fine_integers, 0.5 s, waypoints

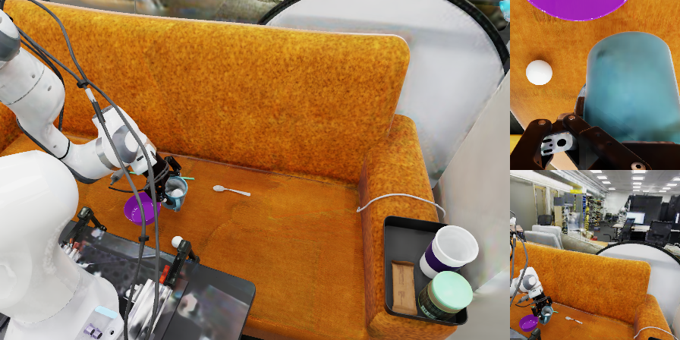R 444 64 112, -2 -46 -89, 100 1 -3, 81. Camera -74 -383 1065, 57 20 -79, 33 -94 0
44360,6357,11239,19488,19755,-5054,8095

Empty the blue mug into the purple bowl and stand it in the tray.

41111,17790,13172,25441,21053,-1558,4114
